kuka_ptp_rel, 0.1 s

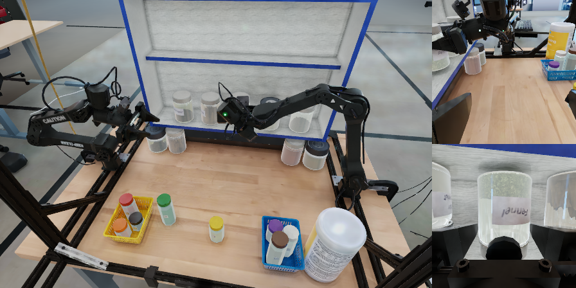R joints -5 109 76 -11 71 42, 197 -42 226, 96 16 -21, -16 99 -1, 77. L joints 5 9 23 -24 5 1, -1 239 257, -1 -98 -18, -100 1 1, 79. Camera -604 -89 740, 74 14 -66, 16 -99 -2

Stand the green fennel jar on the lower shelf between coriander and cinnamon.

R: PTP_REL {A1 -0.05, A2 0.23, A3 -0.24, A4 0.57, A5 -0.04, A6 -0.11}
R: GRIP(57.3)
L: GRIP(79.8)
